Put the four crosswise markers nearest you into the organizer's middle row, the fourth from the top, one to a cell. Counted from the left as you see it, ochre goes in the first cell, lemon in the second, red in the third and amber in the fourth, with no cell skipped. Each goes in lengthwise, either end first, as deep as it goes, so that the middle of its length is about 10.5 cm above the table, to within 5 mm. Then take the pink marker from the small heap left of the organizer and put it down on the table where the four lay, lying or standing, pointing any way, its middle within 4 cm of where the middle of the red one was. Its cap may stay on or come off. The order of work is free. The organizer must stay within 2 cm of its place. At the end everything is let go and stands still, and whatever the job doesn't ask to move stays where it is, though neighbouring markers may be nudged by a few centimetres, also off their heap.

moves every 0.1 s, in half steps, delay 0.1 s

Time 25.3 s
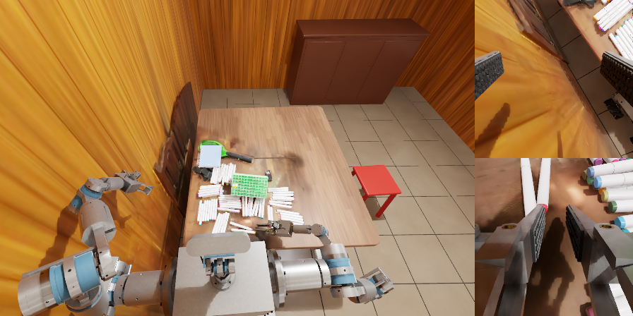C551 R526825372422557525530500595022e631766279 L387718389498583556583532454093e427619275

R481506487
R484500477
R483502483
R480502495
R478504504
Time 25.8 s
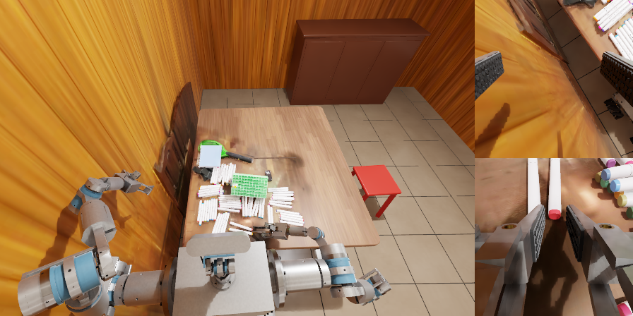C551 R521826369422557525531501595022e628768279 L387718389498583556583532454093e427619275

R475508508
R479508509
R483504507
R492502503500500500478
R498500500500500500478
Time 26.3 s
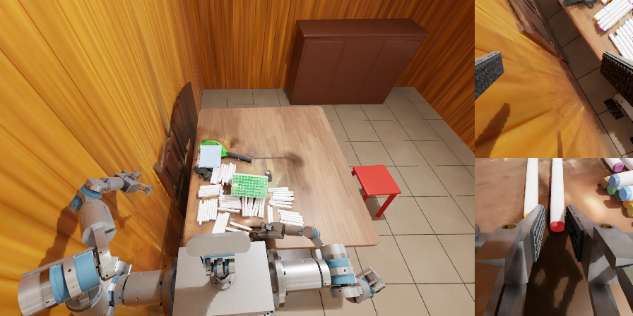C551 R516828371421557525530501595013e625770280 L387718389498583556583532454093e427619275

R500500500500500500488
R500500500500500500488
R500500500500500500488
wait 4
R500490500
R500478498498502500490
R500456498490512501490
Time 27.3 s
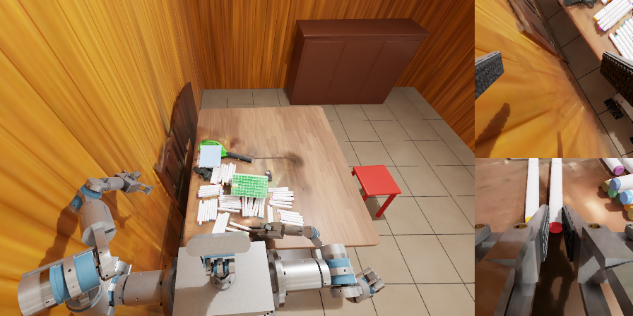C551 R515825370421556525531502595013e626770281 L387718389498583556583532454093e427619275

R500438498482518503490
R500426500473526506490
R498420502467534508490
R493424510461544509490
R489430515455552513490
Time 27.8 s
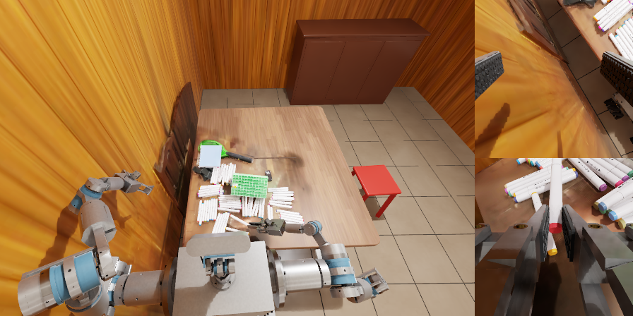C551 R515807370426560530557531576013e624771283 L387718389498583556583532454093e427619275

R480424525451558517490
R476420530447562518490
R469412544448566522490
R466408554448570524490
R465406564450570527490
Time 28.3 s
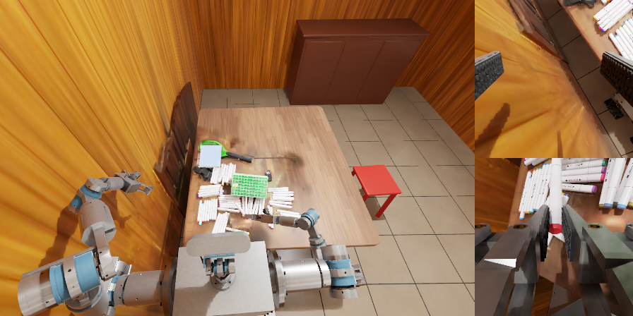C551 R509786379436566540573568506013e602777298 L387718389498583556583532454093e427619275

R463406572454568529490
R467414572458566529490e350478602
R473420572462562527490e363462591
R477436567468554526490
R482450563472550524490
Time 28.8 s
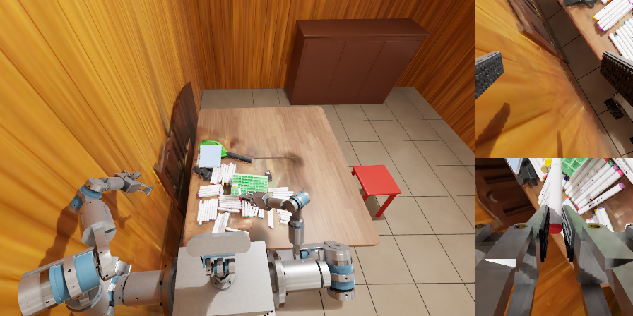C551 R502766398446568550537572442013e570774321 L387718389498583556583532454093e427619275

R486476549479540519490
R487492539485530515490
R492514528489518509490e498498502
R493526520496508504490e516508495
R497534514
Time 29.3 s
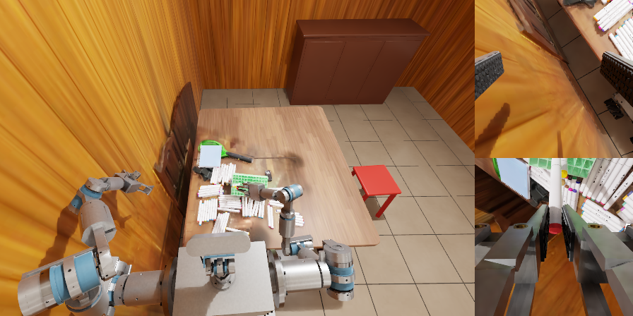C551 R499765408451569553512566426013e560770325 L387718389498583556583532454093e427619275

R497534512
R499530510
R499528510
R500516504
R500504500
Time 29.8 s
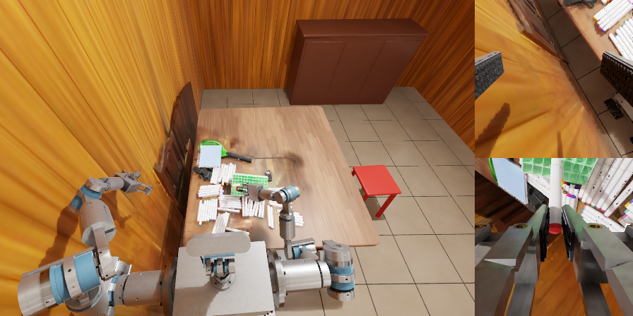C551 R499772410451569553512566425013e562772322 L387718389498583556583532454093e427619275

hold
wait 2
R498508502
R500516504
R500518502
R500518502
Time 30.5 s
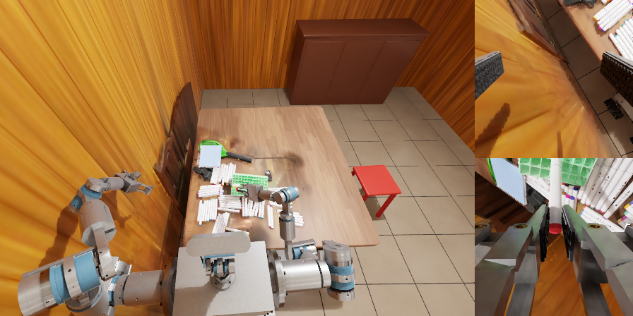C551 R499774411451569553512566426013e563773320 L387718389498583556583532454093e427619275

R500516506
R501514508
R502508506
hold
hold
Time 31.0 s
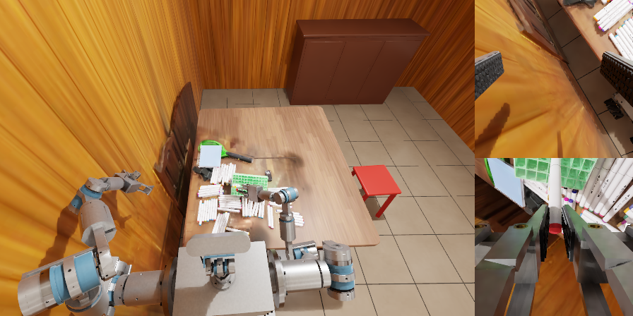C551 R499777412451569553512566426013e564774319 L387718389498583556583532454093e427619275

hold
R500510506
R503518514
R506534530
R507546541
R509550543
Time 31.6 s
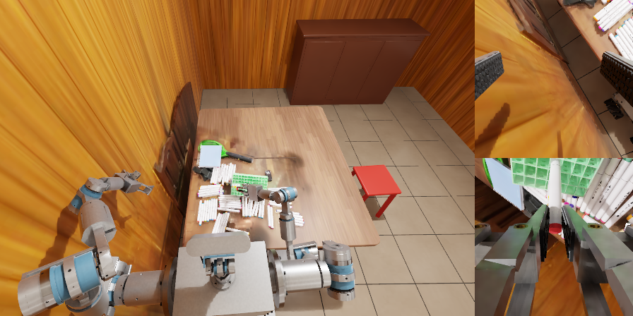C551 R499784418451569553512566426012e565775318 L387718389498583556583532454093e427619275

R509552545
R506536534
R502520524
R501508514500500500514
R502502504500500502511
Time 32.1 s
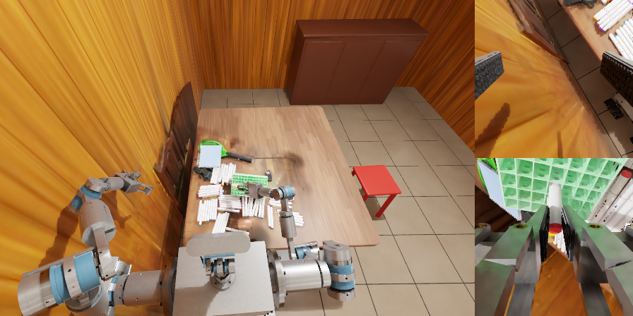C551 R500793425451569553512565425013e567775319 L387718389498583556583532454093e427619275

R500500500500500500510
hold
hold
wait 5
R504494494
R511486491
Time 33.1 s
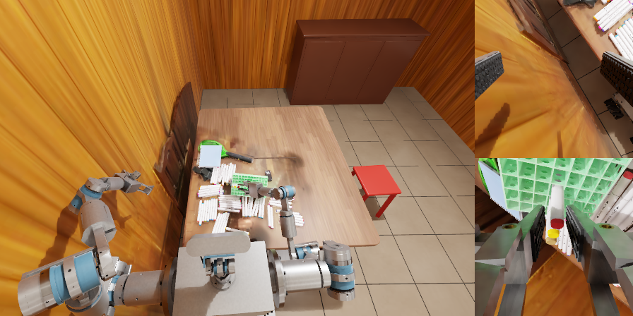C551 R501792425450569553512566426022e568775319 L387718389498583556583532454093e427619275

R517476481
R524472474500498500500
R526482466506486494500
R525494460513474487500
R527510452521460481500
